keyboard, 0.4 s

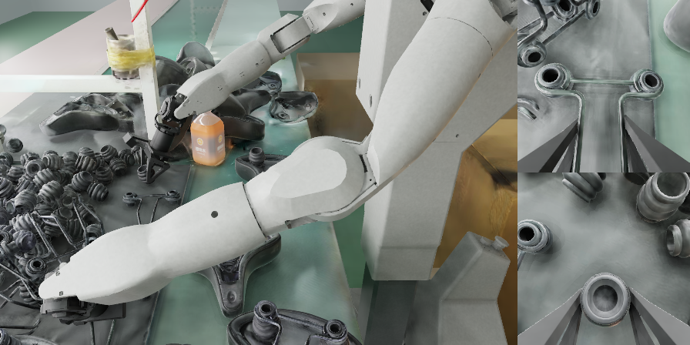R -330 649 1140, -43 87 -22, -44 1 90, 50. L -293 656 630, 2 78 62, 99 -8 7, 48. Camera 682, 0 49 87, 100 0 0

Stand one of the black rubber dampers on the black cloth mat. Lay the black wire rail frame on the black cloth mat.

R> f5 w1 x41 L> a2 f2 w2 x43
